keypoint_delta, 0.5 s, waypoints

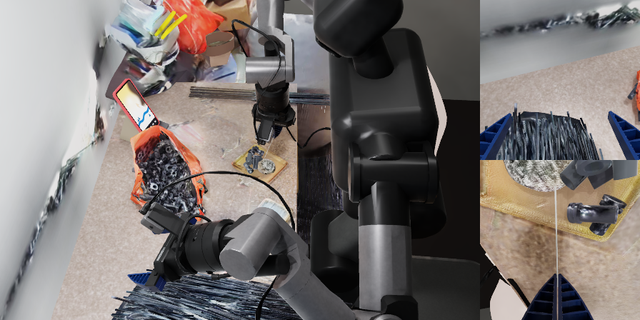R 89 1104 1098, 6 98 16, -94 0 33, 1. L -194 898 560, -76 58 29, 34 -2 94, 102. Camera 1133, -1 74 67, 100 1 0

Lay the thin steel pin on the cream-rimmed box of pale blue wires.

R499466461494500500503500497
